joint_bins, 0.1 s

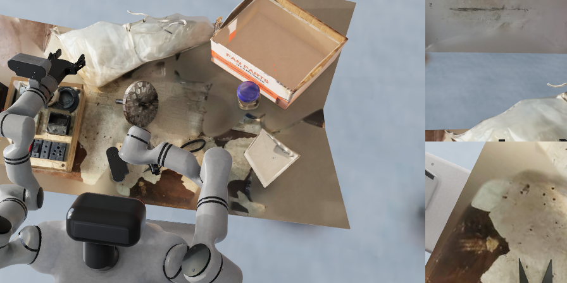R joints 67 117 -133 -71 -125 -87 138, 265 -13 14, -1 0 -100, 90 43 -1, 48. L joints -28 -122 66 107 165 79 -174, 513 242 207, 79 -10 -61, -12 -99 0, 64. Camera 79 -243 1462, 19 4 -98, 12 -99 -2

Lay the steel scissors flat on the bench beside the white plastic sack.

127 127 128 127 128 128 128 129 128 128 128 128 128 128 128 255
